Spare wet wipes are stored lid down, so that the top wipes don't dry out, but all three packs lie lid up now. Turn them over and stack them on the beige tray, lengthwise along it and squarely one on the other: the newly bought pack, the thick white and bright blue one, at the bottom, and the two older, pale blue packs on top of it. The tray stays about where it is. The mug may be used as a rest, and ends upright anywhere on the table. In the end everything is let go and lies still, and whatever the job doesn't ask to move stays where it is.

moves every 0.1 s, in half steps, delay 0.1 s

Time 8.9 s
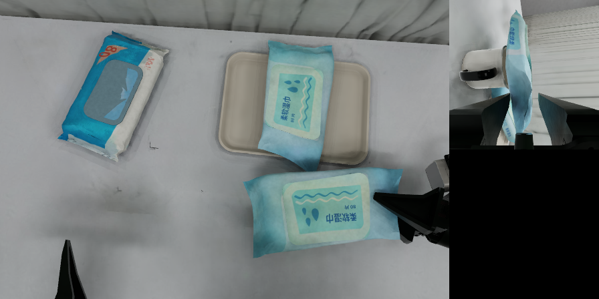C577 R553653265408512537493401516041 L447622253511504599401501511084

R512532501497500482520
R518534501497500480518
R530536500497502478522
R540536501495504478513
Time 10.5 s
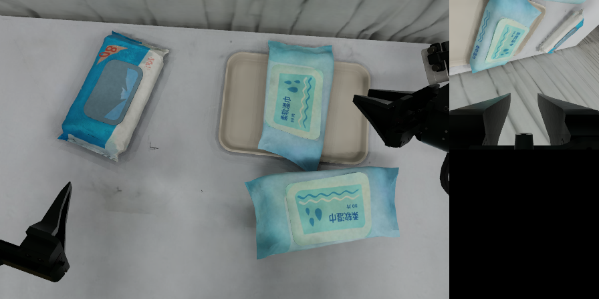C577 R548637299431550553428444460038 L452609269530549582405507531084

R389542543522476440490 L498544620442528474500
R387542544522478444493 L494558617448526469500
R384544542521482451489 L485578605451522463500
R384544542521486455492 L482590597455518461500
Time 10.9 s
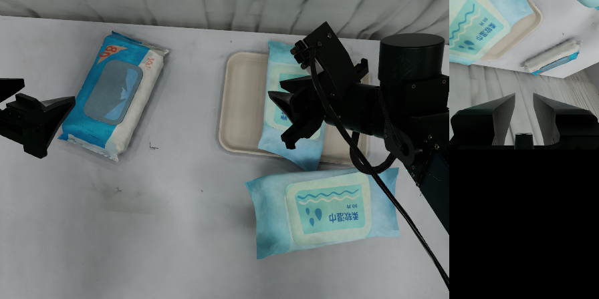C577 R519641303433561542432470434025 L451615294550568553414533538084

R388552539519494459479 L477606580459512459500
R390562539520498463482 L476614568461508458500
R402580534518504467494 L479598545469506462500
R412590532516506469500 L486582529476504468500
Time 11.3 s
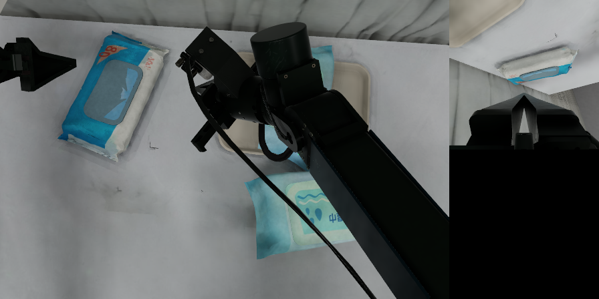C577 R488649305436568535442486420000 L445638314571564529430564530084

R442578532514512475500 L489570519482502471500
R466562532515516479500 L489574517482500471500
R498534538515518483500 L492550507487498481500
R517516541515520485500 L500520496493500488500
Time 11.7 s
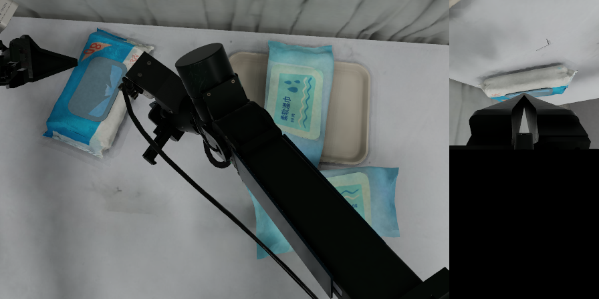C577 R473660304438572532445490417000 L442652318580556522441577522084

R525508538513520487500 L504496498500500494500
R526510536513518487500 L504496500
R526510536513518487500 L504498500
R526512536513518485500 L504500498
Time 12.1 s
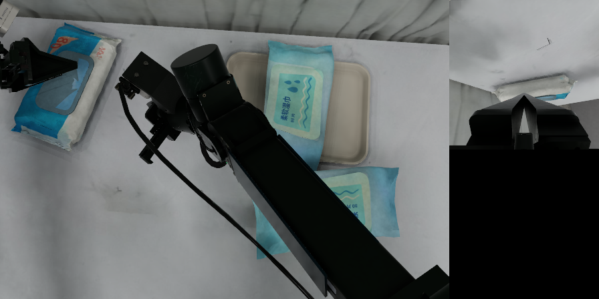C577 R472661304438572533445491417000 L442653318581554521442579521084

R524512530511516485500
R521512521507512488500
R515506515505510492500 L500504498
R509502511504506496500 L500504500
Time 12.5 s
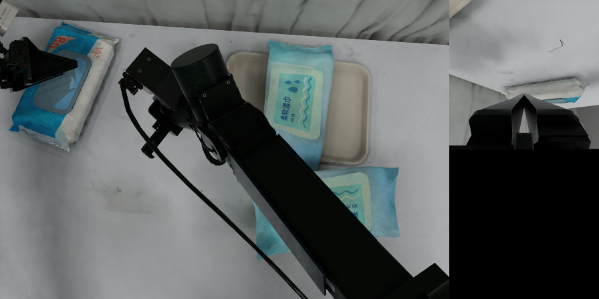C577 R475662308444573540440497420000 L442653318582553521443580521084

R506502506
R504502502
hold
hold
